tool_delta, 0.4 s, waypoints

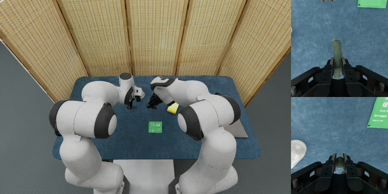R 19 999 622, -59 81 2, -2 1 -100, 14. L -116 994 609, 0 100 0, 0 0 -100, 14. Camera 1111, -1 82 57, 100 1 0

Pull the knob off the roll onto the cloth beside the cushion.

R501507494498501500486 L500500500500500500486
